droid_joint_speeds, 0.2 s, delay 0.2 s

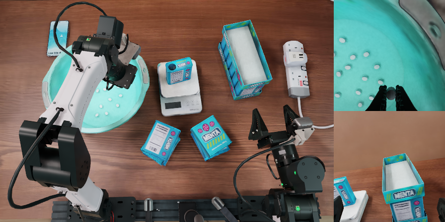R joints 1 2 1 1 -9 13, 244 -220 196, 99 17 -2, 16 -96 -22, 88. L joints -10 104 84 -60 3 15, 371 180 132, 16 -10 -98, -42 -91 2, 8. Camera 25 43 903, 30 1 -95, -1 -100 -2

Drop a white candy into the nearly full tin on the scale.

[0.00, 0.00, 0.00, 0.00, 0.00, 0.00, 0.00, -0.30, 0.15, 0.37, -0.12, -0.02, -0.22, 1.00]
